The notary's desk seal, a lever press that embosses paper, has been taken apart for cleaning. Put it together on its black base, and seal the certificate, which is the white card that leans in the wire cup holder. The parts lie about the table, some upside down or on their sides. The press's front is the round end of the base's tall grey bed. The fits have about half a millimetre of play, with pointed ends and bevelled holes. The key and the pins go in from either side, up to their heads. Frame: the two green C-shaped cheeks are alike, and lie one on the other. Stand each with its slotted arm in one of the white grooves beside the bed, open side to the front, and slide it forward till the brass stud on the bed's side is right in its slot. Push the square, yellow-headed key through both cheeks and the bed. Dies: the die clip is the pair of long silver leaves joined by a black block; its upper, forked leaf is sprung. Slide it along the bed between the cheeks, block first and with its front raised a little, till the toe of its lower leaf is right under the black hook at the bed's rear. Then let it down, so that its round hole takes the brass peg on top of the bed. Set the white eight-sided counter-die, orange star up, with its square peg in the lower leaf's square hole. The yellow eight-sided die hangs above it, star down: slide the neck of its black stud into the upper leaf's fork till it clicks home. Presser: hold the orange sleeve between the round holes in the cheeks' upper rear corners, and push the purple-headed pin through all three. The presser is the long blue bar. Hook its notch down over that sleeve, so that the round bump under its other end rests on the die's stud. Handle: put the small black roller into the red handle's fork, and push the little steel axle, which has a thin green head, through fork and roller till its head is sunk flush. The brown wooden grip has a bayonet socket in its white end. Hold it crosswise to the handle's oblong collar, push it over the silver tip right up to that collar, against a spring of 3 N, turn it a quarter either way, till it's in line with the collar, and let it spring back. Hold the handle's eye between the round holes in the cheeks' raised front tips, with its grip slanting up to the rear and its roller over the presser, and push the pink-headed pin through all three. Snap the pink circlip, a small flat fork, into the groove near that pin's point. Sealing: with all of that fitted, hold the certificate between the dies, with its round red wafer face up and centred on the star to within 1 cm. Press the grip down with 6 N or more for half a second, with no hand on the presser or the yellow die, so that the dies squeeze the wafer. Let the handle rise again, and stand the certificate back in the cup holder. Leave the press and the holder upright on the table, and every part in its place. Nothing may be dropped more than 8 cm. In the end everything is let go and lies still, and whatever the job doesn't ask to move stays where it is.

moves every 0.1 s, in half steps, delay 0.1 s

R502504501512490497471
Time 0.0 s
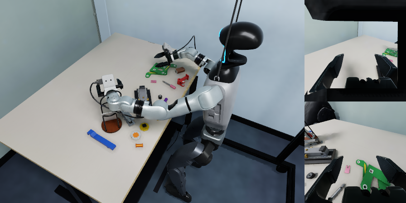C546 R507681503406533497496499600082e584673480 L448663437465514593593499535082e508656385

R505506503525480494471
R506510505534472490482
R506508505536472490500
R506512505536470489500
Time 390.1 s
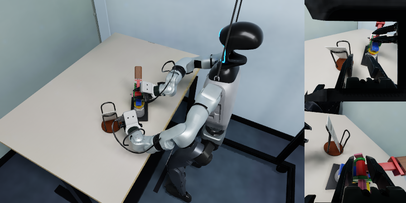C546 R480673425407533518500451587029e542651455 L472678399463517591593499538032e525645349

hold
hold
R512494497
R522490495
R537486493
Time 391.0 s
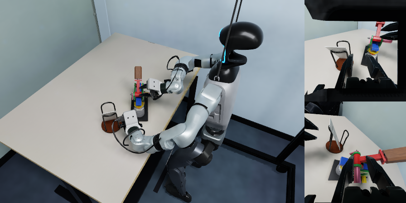C546 R488667428407532519501452588029e544650461 L472678399463517591593499538032e525645349

R554416568482486505500
R552434567481484507500
R549456555482484505500
R544470552484484506500
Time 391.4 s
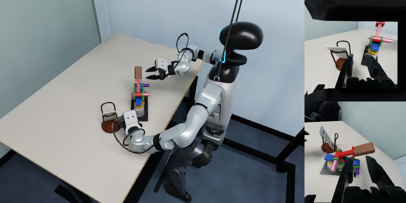C546 R496655442406531512498460592029e553646476 L472678399463517591593499538032e525645349

R527478531488490506500
R528484535488490506500
R530488543488488506500
R540486570488492507500
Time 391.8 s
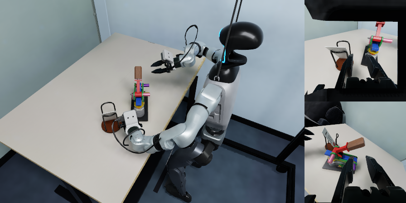C546 R503653451405531503493468594029e564646485 L472678399463517591593499538032e525645349

R525482541491492509500
R525482541491492509500
R528486549489490508500
R536490573489492508500
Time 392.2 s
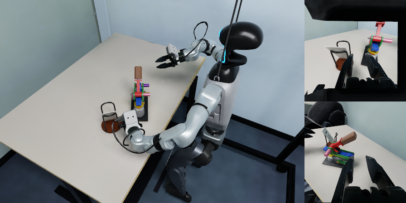C546 R509653460405531497489475596029e579647491 L472678399463517591593499538032e525645349

R522480542492490512500
R520478541493490514500
R526484552491490514500
R535492576490492511500
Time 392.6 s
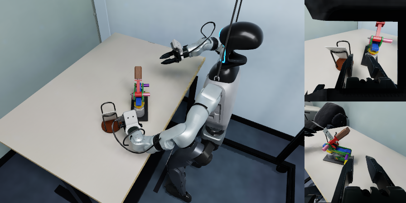C546 R515655469405529490485482597029e596645491 L472678399463517591593499538032e525645349

R532484573492488516500e564482477
R529482569491488518500e544502481
R530484572494490517500
R530496572496492514500
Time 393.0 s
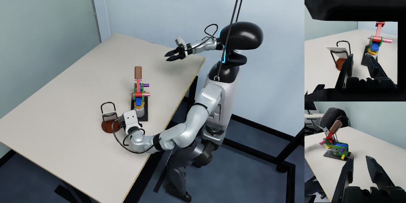C546 R522658482405526483481492598029e608643487 L472678399463517591593499538032e525645349

R533514571495492511500
R534528569494492508500
R525524550496496503500
R524538542496498500500
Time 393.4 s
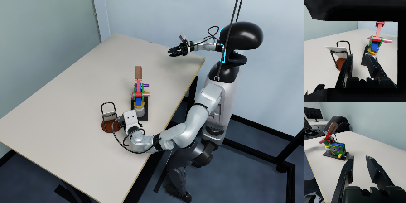C546 R527660494404518478477495597029e610648486 L472678399463517591593499538032e525645349

R523542535496496500500
R525546541494496499500
R522544537
R516530523
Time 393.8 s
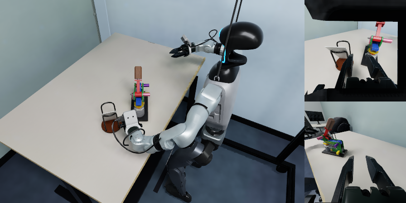C546 R530666499404516476475498597029e609653485 L472678399463517591593499538032e525645349

R514526518498498499500
R513522515
R512520517
R511518514498500499500
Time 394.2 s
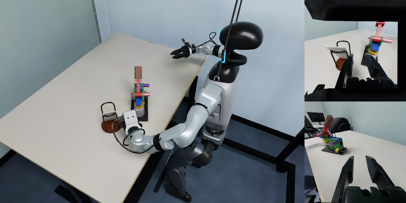C546 R532670503405515474474500597029e607656485 L472678399463517591593499538032e525645349

R510516511
R510516511
R510516511499498497500
R508514511
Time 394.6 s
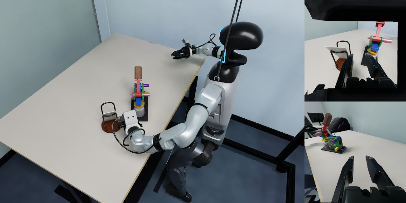C546 R533673505405514474474501596029e606658485 L472678399463517591593499538032e525645349

R507512508
R505508503
R504504500
hold
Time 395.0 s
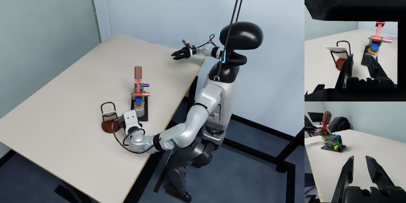C546 R534674506405515473473501596029e605659485 L472678399463517591593499538032e525645349

hold
hold
L513516519498498499540
L527534537495494497540
L540548555493492497528
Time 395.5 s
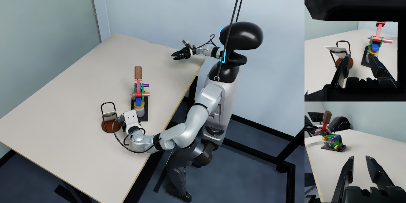C546 R534675506405515473473501596029e605659485 L473680400461517591592499539054e525645349

L545552559493492497509
L540546555494492499500
L541546553495494497500
L539544548495494497500
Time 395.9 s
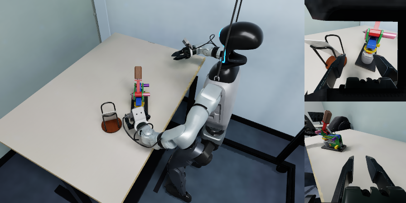C546 R534675506405515473473501596029e606659485 L478687408457521588590499544072e526646349

L537540544495494497500
L526526530
L521520526496498498500
L519520525
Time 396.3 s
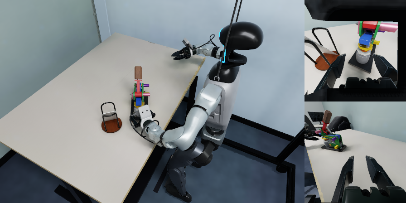C546 R534675506405516473473501596029e606659485 L483693415453524585587499549072e526651350

L520520527499500497500
L517516524
L514512518498500499500
L510510516
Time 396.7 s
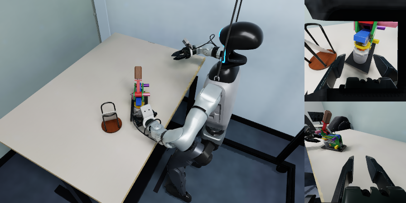C546 R534675506405516473473501596029e606659485 L485696418452525584587499550072e526653350

L507510519
L506510520
L502512519
L503510512
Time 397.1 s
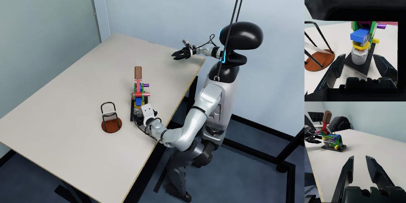C546 R534675506405515473473501596029e606659485 L486698420451526583586499551072e525655352

L505506509
L506502507
L506502507
L507500508
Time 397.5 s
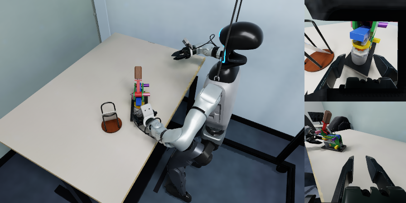C546 R534675506405515473473501596029e606659485 L485699421451526583586500551072e525656352

L506500507
L506500505
L503500504
hold
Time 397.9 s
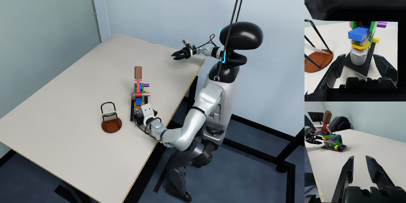C546 R534675506405515473473501596029e606659485 L486699421452526584586499550072e525656352

hold
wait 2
L495508511
L491514520
L486518520
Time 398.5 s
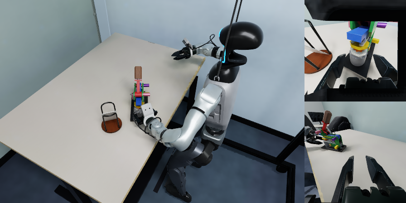C546 R534675506405515473473501596029e606659485 L486699423452525584587499550072e525657353

L488518512
L491514509
L493512510
L492510512
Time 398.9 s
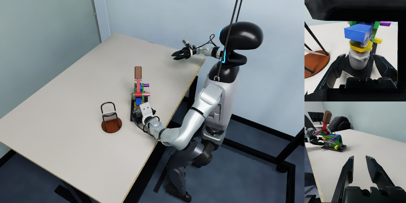C546 R534675506405515473473501596029e606659485 L484702426452526584586499550072e524661356

L492510512
L491510509
L495508506
L496504503
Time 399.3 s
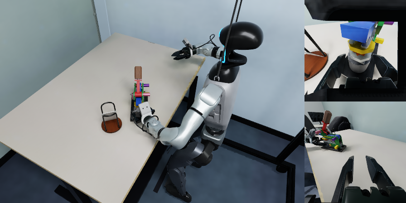C546 R534675506405515473473501596029e606659485 L483703428452526584586499550072e523662358

hold
L498500499499498502460
L498500499500498500460
L500500500500500500460
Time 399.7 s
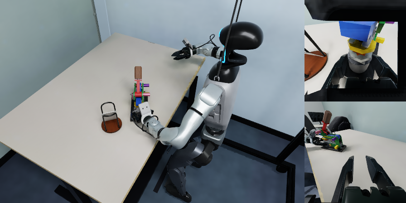C546 R534675506405515473473501596029e606659485 L483704428451526583586499550057e523663358

L502500501500500500460
L500500500500500500460
L500500500500500500460
hold
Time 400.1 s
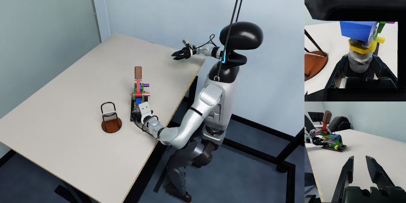C546 R534675506405515473473501596029e606659485 L482704428451526583586500551054e523663358

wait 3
L509500509500496500490
L520500518501492498490
L526500525501492498490
L527500526504494497490
L528500525
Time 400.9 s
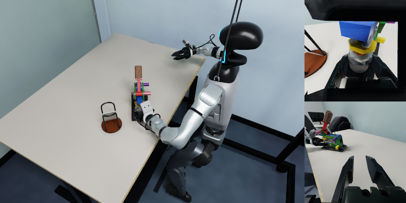C546 R534675506405515473473501596029e606659485 L484704430446526580583500556054e524664358

L524498520
L526500519504504497490
L527500522504504497490
L531500524504502497490
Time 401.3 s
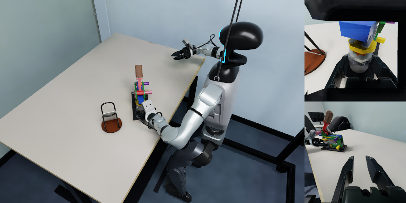C546 R534675506405515473473501596029e606659485 L485704431443526578581500559054e524665359

L531500524
L529500523504504497490
L526500519504506497490
L523500517504508497490
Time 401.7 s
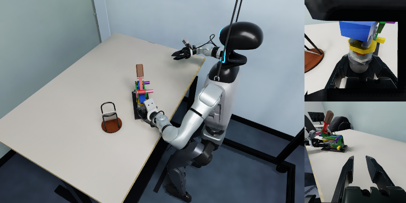C546 R534675506405515473473501596029e606659485 L486704432441526576579500561054e524666360

L522500515504508497490
L520500514504508497490
L520500514504508497490
L520500514502508496490
L520500514502508496490
L520500514502508496490
L520500514504510497490
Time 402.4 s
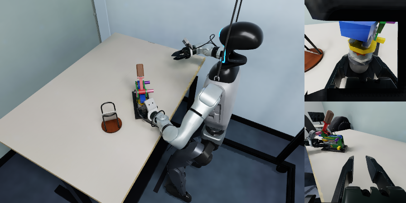C546 R534675506405515473473501596029e606659485 L487704433440526576579500562054e524666360

L518500513504510497490
L512502508502506501516
L503506504499502502516
L510502494499500502513
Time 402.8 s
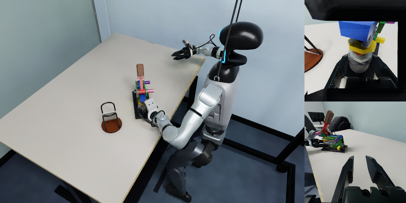C546 R534675506405515473473501596029e606659485 L488704433442526577580500561061e524666359

L509498477
L520490463
L523484456
L528476451492504507460
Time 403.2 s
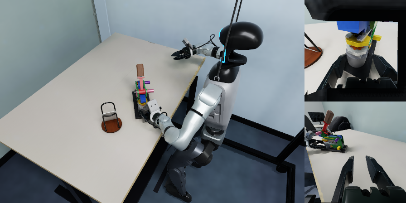C546 R534675506405515473473501596029e606659485 L491704430442526577580500560068e526664357

L527470448485508513460
L519470456474514518466
L515472465469516518485
L505476471466516521494
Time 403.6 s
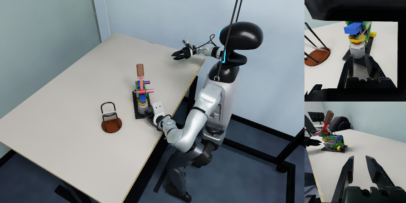C546 R534675506405515473473501596029e606659485 L495699422445530578583512554025e527655351

L500478471464516520500
L491478473463516522500
L484476473463516522500
L479476474465516523500
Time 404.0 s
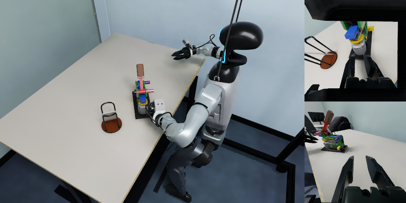C546 R534675506405515473473501596029e606659485 L495694417450540576586533539022e525643349

L477478474463516522500
L474478475463516522500
L471476473463516522500
L468476474463516522500
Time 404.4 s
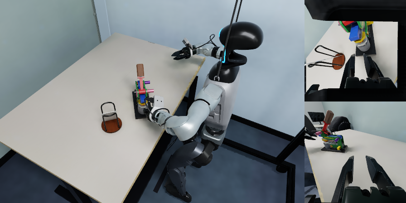C546 R534675506405515473473501596029e606659485 L492690413453550573584550520022e526634349

L465474472462516524500
L465474472462516524500
L461474470463516527500
L460472472463516527500
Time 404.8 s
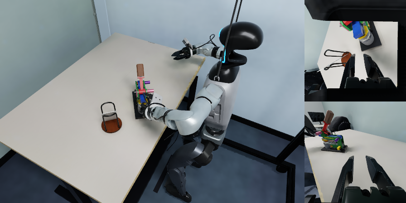C546 R534675506405515473473501596029e606659485 L487686410455560566579562498022e527628350

L456472472463516527500
L454470471463514527500
L452468471463514527500
L452466471463516527500
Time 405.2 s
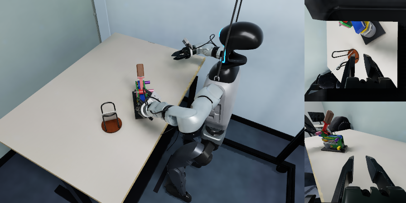C546 R534675506405515473473501596029e606659485 L483682407456567559569568474022e528625350

L450464470462516528500
L448464471462516528500
L448464473465516528500
L445462476465516528500
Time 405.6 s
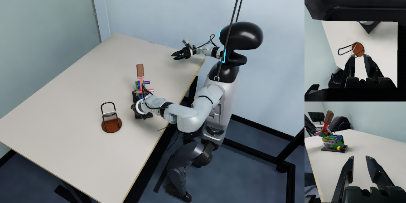C546 R534675506405515473473501596029e606659485 L477677403453574549555568451022e527626350

L440462476465516528500
L433460477465516528500
L432462476466514526500
L448470480475508519500
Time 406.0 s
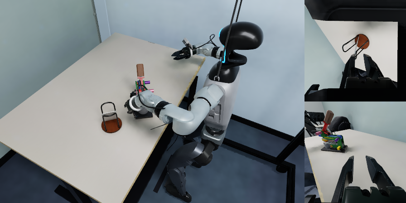C546 R534675506405515473473501596029e606659485 L469673401449576539539561431022e524629351

L454474480481506517500
L458474482483506516500
L457474488486506515500
L464478487487504514500
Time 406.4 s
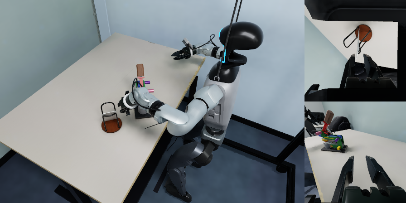C546 R534675506405515473473501596029e606659485 L462670399445576533529555421022e521633353

L470482488490502511500
L474488490492500507500
L477494493497500505500
L477498493497498505500
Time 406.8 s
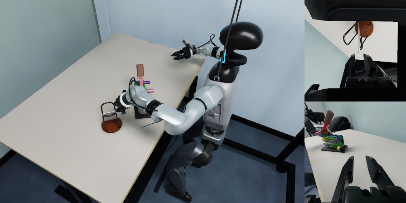C546 R534675506405515473473501596029e606659485 L458669399443576530524550417022e519635355

L477498493497498505500
L481494498
L487492494
L492490494
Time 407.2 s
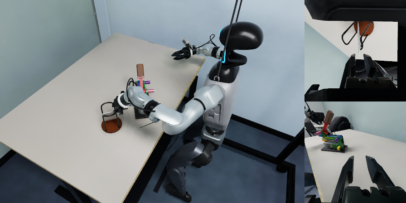C546 R534675506405515473473501596029e606659485 L456670399442576528523548415022e517636356

L491488496
L491488496
L491488496
L495490497
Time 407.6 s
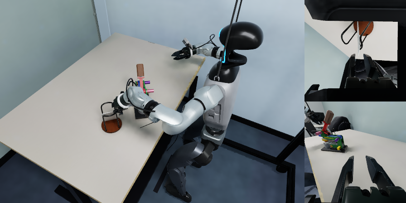C546 R534675506405515473473501596029e606659485 L456670398442576528523548415022e517636356

L496492500
L497494501
hold
hold
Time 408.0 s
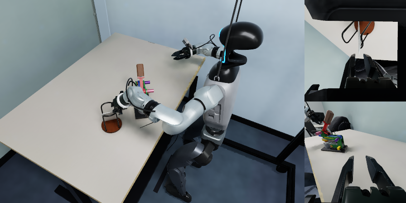C546 R534675506405515473473501596029e606659485 L455669398441575528523549416022e517636356

hold
L490512502
L482524505
L480532506
L485530504
L488524503
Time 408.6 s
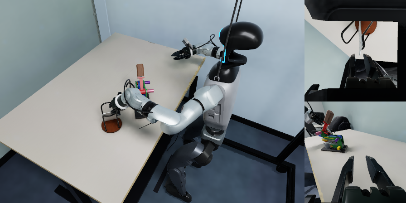C546 R534675506405515473473501596029e606659485 L452672399440575529523550417022e516638358

L489520504
L491520505
L494516504
L496516503
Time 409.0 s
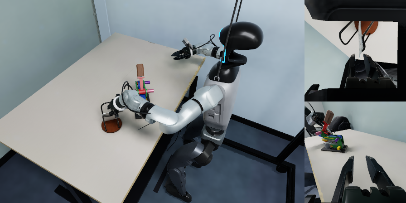C546 R534675506405515473473501596029e606659485 L450675400440575528523550417022e514640359

L496518505
L497516505
L500512504
L501506503
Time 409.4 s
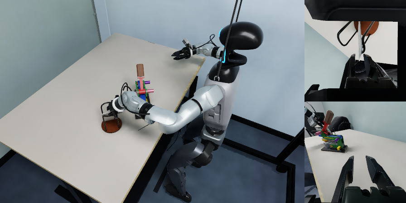C546 R534675506405515473473501596029e606659485 L449677400440575528524550417022e514641360

L503506504500500500478
L503506504500500500478
L503504504500500500490
L503504504
